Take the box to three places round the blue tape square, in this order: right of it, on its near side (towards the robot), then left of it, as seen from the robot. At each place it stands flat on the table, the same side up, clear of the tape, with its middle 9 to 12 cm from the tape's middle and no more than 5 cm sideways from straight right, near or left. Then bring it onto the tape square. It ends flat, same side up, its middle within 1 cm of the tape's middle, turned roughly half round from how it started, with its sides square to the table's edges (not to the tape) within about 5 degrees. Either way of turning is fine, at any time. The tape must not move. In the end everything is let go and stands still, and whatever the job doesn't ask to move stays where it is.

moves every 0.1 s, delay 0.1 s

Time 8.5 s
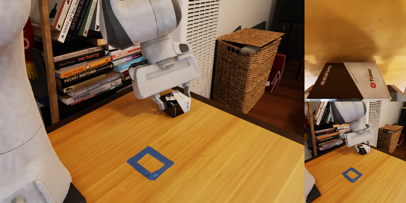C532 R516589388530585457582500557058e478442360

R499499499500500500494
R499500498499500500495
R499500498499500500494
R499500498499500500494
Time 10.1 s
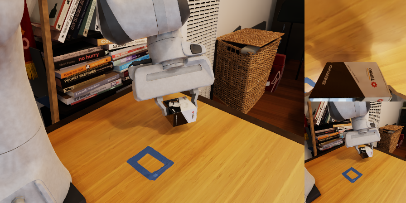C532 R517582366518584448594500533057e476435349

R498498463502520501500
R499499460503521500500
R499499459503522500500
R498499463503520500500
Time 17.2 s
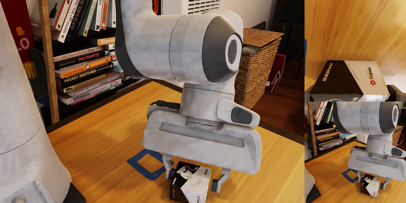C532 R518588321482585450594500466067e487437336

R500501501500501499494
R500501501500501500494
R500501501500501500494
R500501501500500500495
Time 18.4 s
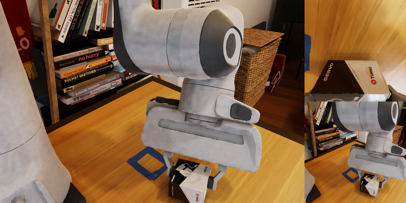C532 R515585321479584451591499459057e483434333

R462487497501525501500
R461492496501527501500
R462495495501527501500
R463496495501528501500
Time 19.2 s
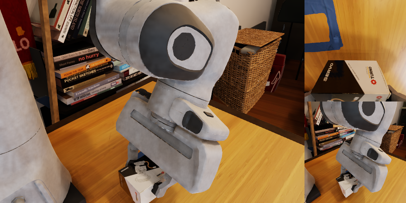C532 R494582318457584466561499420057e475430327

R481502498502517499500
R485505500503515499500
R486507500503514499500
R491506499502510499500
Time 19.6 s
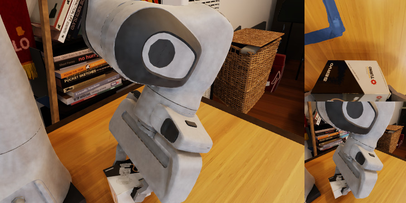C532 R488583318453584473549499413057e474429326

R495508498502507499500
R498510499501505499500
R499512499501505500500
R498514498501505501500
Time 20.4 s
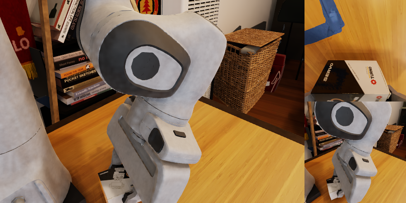C532 R486586318453585476544499410057e478430327

R502508499
R503507499
R503507499
R503506498
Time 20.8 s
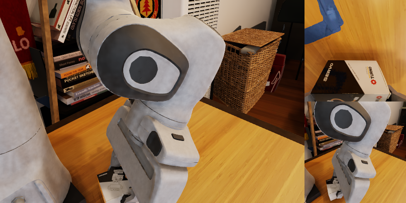C532 R486587318453585477542499409057e479431327

R503505498
R503504498
R503502499
hold
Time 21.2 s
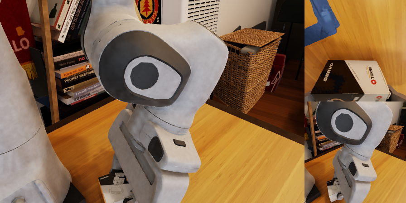C532 R486588318452585478542500409057e481432328

hold
hold
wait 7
R500498501500500500514
R500498501500500500509
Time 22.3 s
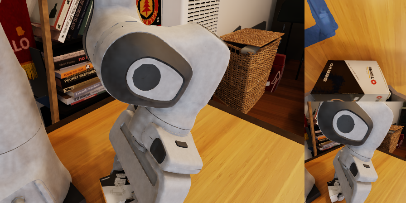C532 R486589317452585478543500409060e482433328

R500498501500500500506
hold
hold
hold
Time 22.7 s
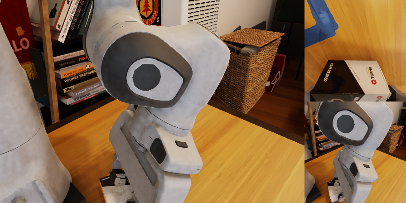C532 R487589317452585478543500410065e482433328

hold
hold
R498499500500500500513
R498499500500500500513
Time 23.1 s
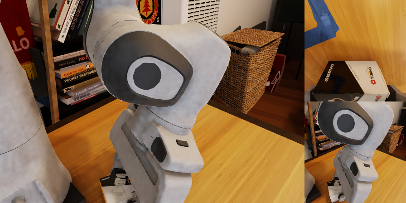C532 R487588318452585478543500410069e482432328

R498500500500500500509
R498500500
R498500500
R498500500
R498500500
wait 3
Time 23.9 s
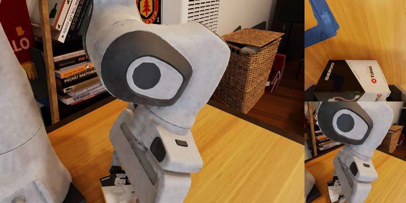C532 R486588318452585478543500410076e482432328

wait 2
R500500500500500500495
R500500500500500500495
R500500500500500500494
R500500500500500500494
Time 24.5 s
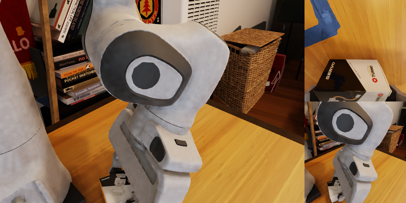C532 R486588318452585478543500410067e482432328

R500500500500500500494
R500500500500500500494
R500500500500500500494
R500500500500500500495
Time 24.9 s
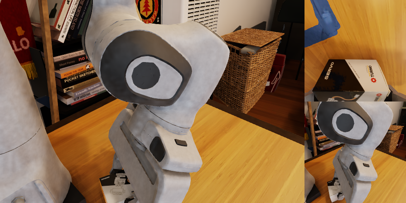C532 R486588318452585478543500410058e481432328

R500500500500500500494
R500500500500500500507
hold
R500490504500502500500
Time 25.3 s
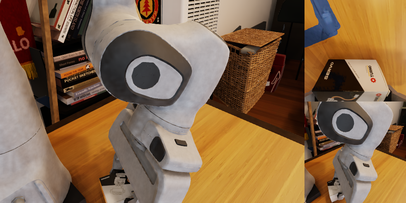C532 R486588318452585478543500410057e480432328

R499480508500504500500
R497477522500511500500
R496478537500517499500
R496484535500515499500
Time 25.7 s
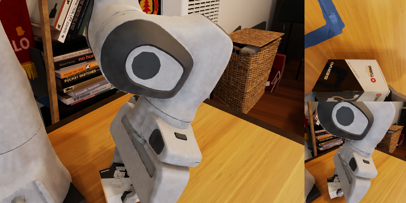C532 R486585320450584481537501407057e477430327

R494490539499516499500
R493495541498518500500
R494499534498516501500
R495500537498517501500
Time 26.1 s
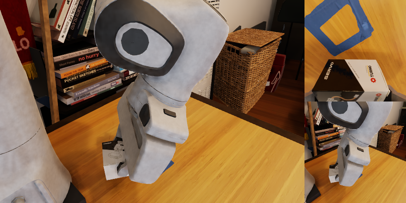C532 R484581334449585492518501402057e469428328

R496500540498519501500
R499500535498516501500
R500501539498516501500
R501502540499517501500
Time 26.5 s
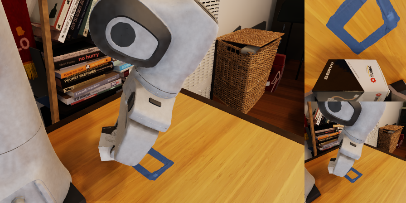C532 R481581344448585500501501400057e468427331

R501502536499516502500
R501505533499514502500
R502508528498512502500
R502511525498510502500
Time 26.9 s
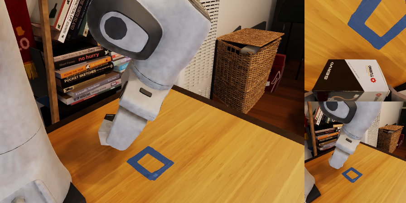C532 R480580353449586509486502401057e467428333

R502513522498509502500
R503516516498506502500
R503519511498504502500
R504520508498502502500
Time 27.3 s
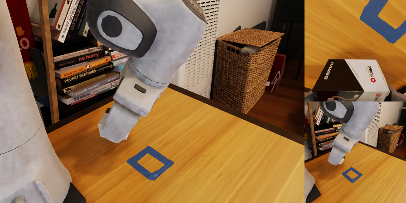C532 R479581358449585513479502402057e468428336

R504521507
R505522506
R505521506499500501500
R505518505
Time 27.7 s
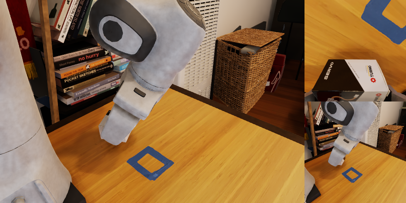C532 R479584358449585513477501403057e471430338

R504515505
R504513504
R504511504
R505510504
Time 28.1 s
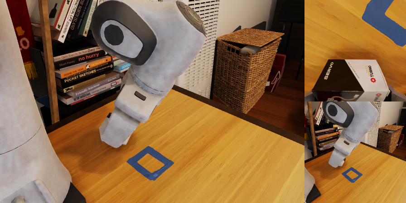C532 R479585358448585512477500403057e473431340

R505510504
R503510504
R501509502
R500507500
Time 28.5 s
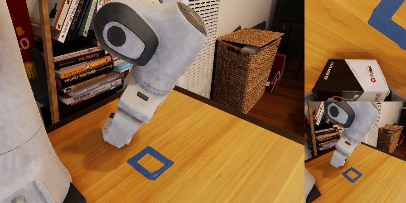C532 R481587360449585512478500403057e475432341

R500503499
hold
R501498499
R501498499
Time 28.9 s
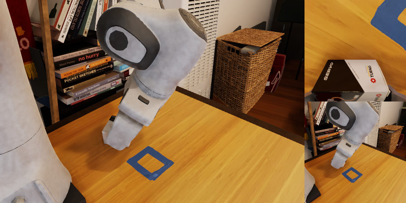C532 R480588360448585511478500402057e477433343

R501498499
R501498499
R501498499
R501498499
R501498499
R500498499
R500498500
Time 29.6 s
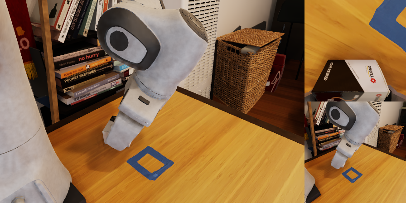C532 R481588359448585512477500403057e477433343

R499498500
R499498500
R499498500500500500514
R499498500500500500509
R499498500500500500506
R499498500
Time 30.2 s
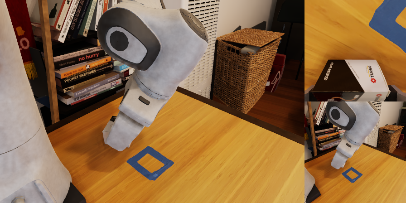C532 R481588359448585512477500403067e477433343

R499498500
R499498500
R499499500
R498499499
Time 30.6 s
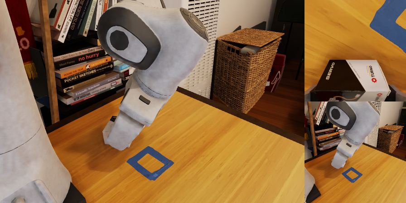C532 R481588360448585512477500403065e477433342

R498499499500500500513
R498499499500500500513
R498499499500500500510
R498499500
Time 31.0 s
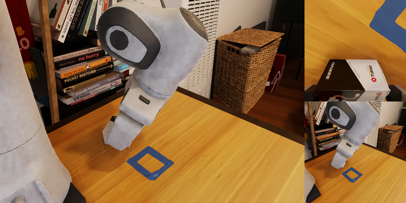C532 R481588359448585512477500403076e476433342

hold
hold
hold
hold
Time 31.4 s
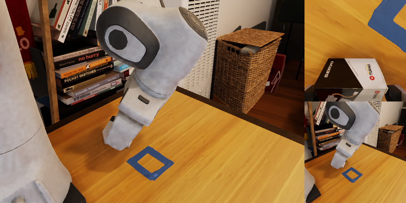C532 R480588359448585512478500403076e476433342

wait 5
R500501500500500500495
R500501500500500500495
R500501500500500500494
R500501500500500500494
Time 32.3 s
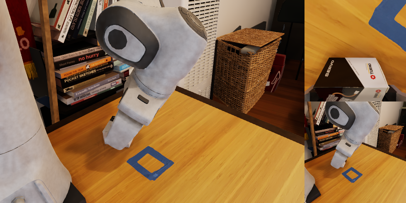C532 R480588360448585512477500403067e476433342

R500501500500500500494
R500501500500499500494
R500501500500499500494
R500501500500499500495
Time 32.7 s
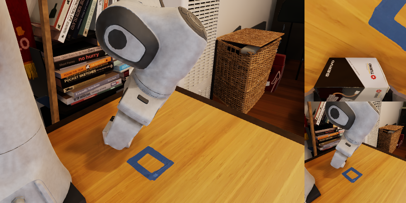C532 R480587360448585512477500403059e476433342

R501501500500500500494
R501501500500500500494
R501501500500500500495
R501501500500500500495
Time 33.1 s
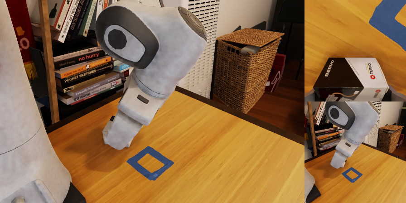C532 R480587360448585512477500403057e476433342

R503490497499502500507
R505479495499504500500
R513476486499511500500
R520475476499518500500
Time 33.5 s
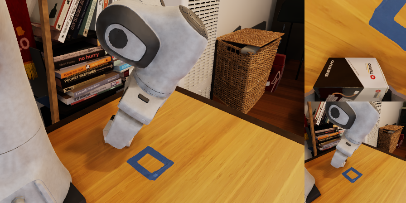C532 R482586359448585513475500403057e475432340

R526480467500524500500
R528486462500526500500
R527491461499527501500
R525495465499525502500
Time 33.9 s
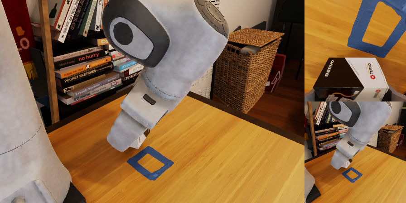C532 R490582351455585526453501412057e472429333

R517496475499519502500
R515500481499516502500
R514502486499514502500
R514504489500513502500
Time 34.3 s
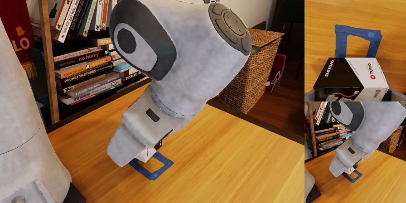C532 R494582343459585533439501421057e473429329

R513505491500511502500
R511508493500508502500
R508511495500505502500
R507514496500504502500
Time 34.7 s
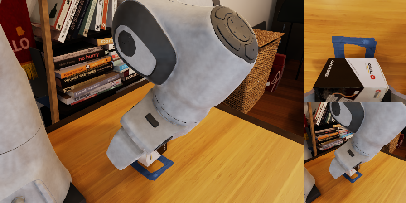C532 R496582342462585536433501426057e475429328

R506516496500502502500
R507517496
R507517495
R507514496
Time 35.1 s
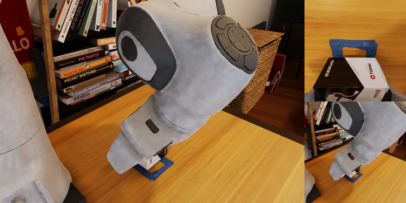C532 R496584342462585537432501427057e478431329

R506511496
R506509497
R506507497
R506506497
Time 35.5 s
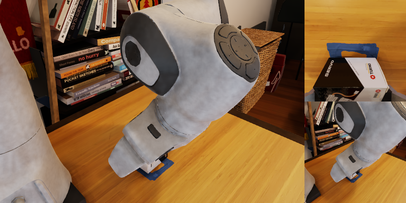C532 R497586341461584537432500427057e480432330

R506506497
R505506497
R503505497
R501504498
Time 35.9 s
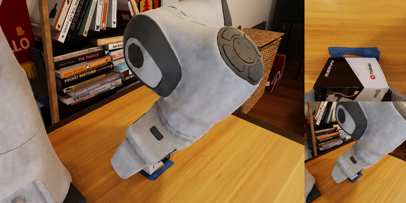C532 R498587341461584537431500427057e482433330

hold
hold
hold
hold
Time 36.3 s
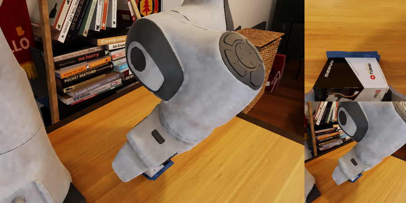C532 R498588340461584537431500427057e483433331

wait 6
R500498501500501500514
R500498501500501500509
R500498501500501500506
hold
hold
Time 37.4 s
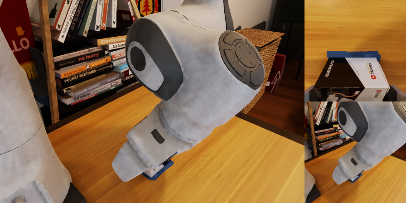C532 R498588341461585537431500427065e483433331

hold
hold
hold
R500498500500501500513
R500498500500501500513
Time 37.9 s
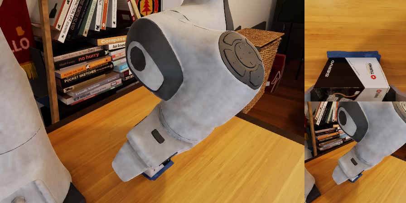C532 R498588341461585537431500427068e483433331

R500498500500500500510
hold
hold
R498500499
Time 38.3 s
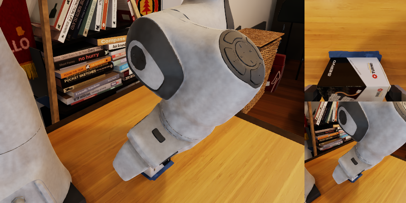C532 R498587341462585537431500428076e483433331

R498496498
R498492497
R499485495
R499479493
R500471493
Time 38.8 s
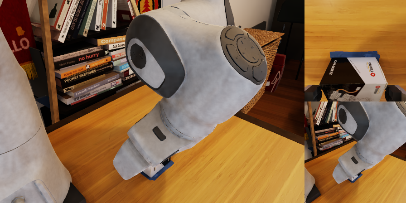C532 R499585340462585536430500428076e479431329

R501465493
R504458495
R507454497
R510453502
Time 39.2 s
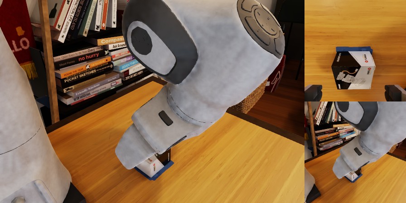C532 R502575339461585536431499428076e468427323

R511455506
R509465506
R508475506
R504487502
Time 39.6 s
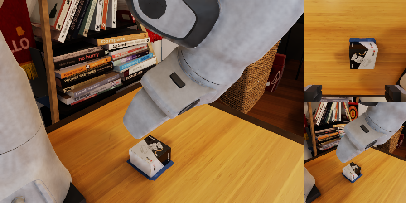C532 R505563342463585538430502429076e455424318

R501495498
R500499497498498502500
R499501496498498502500
R499501496498498502500
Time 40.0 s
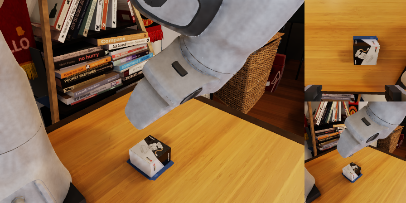C532 R506562342463585539430502429076e452424316

R499501496498498502500
R500500497
R501500498
R502500499
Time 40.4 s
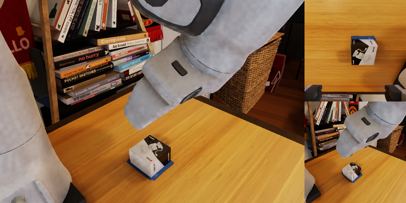C532 R505562342462585537431500428076e452424317

R503500499
R503500500
R502501500
hold
